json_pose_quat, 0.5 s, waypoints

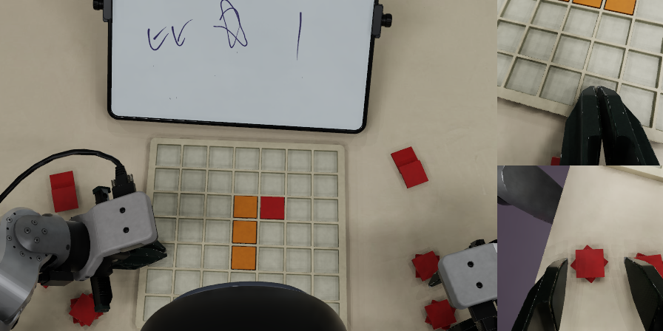R 188 -219 27, -13 56 -82, 97 25 2, 46. L 259 78 14, 13 -70 -70, -98 -18 0, 2. Camera -4 7 864, 39 -3 -92, -4 -100 2
{"right": {"position": [0.188, -0.219, 0.027], "rotation": [0.233, -0.581, -0.757, -0.189], "gripper": 0.046}, "left": {"position": [0.259, 0.078, 0.014], "rotation": [0.246, 0.708, -0.592, 0.298], "gripper": 0.002}}

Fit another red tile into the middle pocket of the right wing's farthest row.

{"right": {"position": [0.183, -0.222, 0.024], "rotation": [0.238, -0.587, -0.752, -0.183]}, "left": {"position": [0.257, 0.079, 0.011], "rotation": [0.248, 0.713, -0.589, 0.291]}}
